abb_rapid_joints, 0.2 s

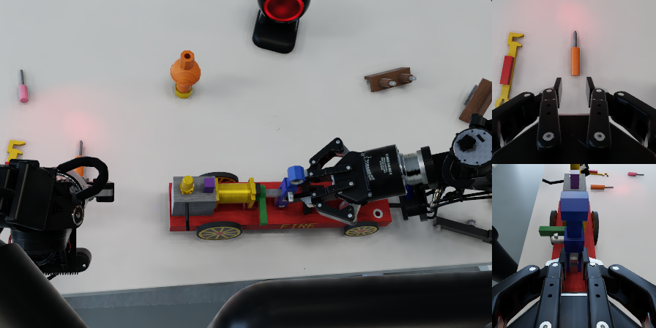R joints 72 -23 -39 73 75 35 -25, 313 -35 98, 1 87 -50, 100 0 1, 20. L joints -87 40 54 -107 -133 -20 -24, 347 298 59, 50 -2 -87, -4 -100 0, 33. Camera 3 197 883, 41 -18 -89, -9 -98 16
T_ROB_R: MoveAbsJ [72.4,-22.6,-39.4,72.9,75.3,35.0,-25.2], vmax, fine, tool0;
T_ROB_R: g_MoveTo 20.4;
T_ROB_L: MoveAbsJ [-86.6,40.2,54.1,-106.7,-133.4,-20.1,-23.9], vmax, fine, tool0;
T_ROB_L: g_MoveTo 33.4;

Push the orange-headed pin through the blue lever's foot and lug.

T_ROB_R: g_MoveTo 0.0;
T_ROB_L: MoveAbsJ [-84.4,38.5,53.3,-103.9,-133.8,-20.4,-23.0], vmax, fine, tool0;
T_ROB_L: g_MoveTo 34.8;
